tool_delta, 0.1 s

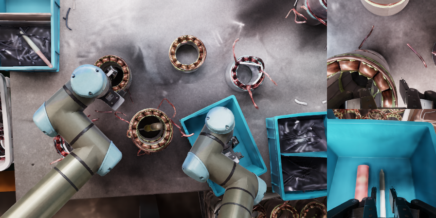R 279 1123 -174, 21 88 -44, -90 0 -43, 24. L -112 1069 57, 0 100 0, -66 0 -75, 46. Camera 1158, 8 100 -1, 100 -8 0

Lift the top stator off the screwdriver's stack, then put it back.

R500500500 L500501498500500500499
